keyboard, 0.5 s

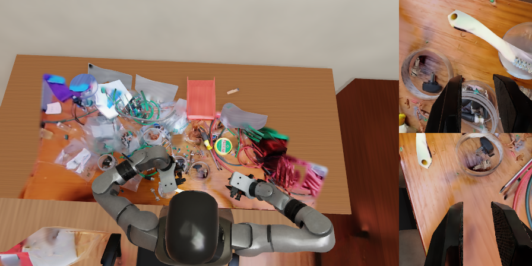R 117 934 113, -65 71 27, 39 0 92, 21. L -75 954 133, 29 92 -27, -94 22 -25, 25. Camera 1051, 1 95 31, 100 -1 0

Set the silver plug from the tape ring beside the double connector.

R> x1 L> d75 f32 w32 i8 e11 z5
